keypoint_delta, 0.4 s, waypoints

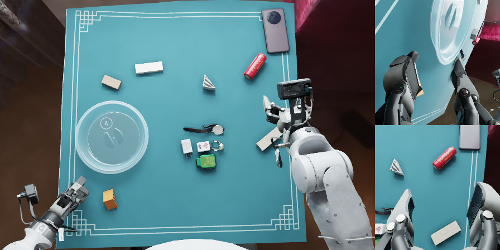R 244 780 194, -15 58 80, 99 2 17, 75. L -311 926 -39, 41 52 75, 27 -85 45, 42. Camera 992, 0 99 15, 100 0 0

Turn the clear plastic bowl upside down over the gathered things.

R500500500495500499504500500 L496503500499496502501497503
